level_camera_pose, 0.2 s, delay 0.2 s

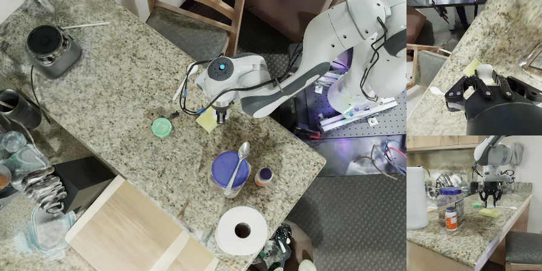R 62 1337 460, 5 100 -1, -1 -1 -100, 45. Camera 1401, 0 96 27, 100 0 0
R516834365505600499499499400045

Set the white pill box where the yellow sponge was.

R532834364500600500511500401004
